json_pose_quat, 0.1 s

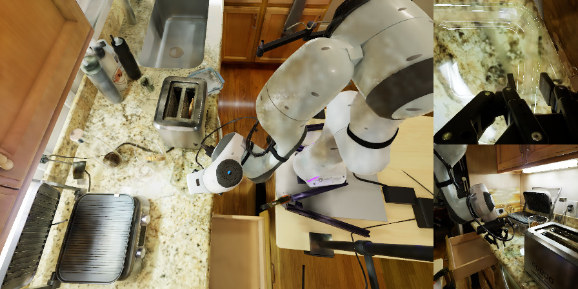R 447 121 41, 25 -13 -96, -85 45 -28, 34. Camera 380 305 859, 3 -40 -91, -100 -8 0
{"arm": {"position": [0.447, 0.121, 0.041], "rotation": [0.076, -0.512, 0.847, -0.122], "gripper": 0.034}}

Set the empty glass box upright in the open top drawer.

{"arm": {"position": [0.444, 0.120, 0.041], "rotation": [0.074, -0.512, 0.847, -0.122], "gripper": 0.030}}
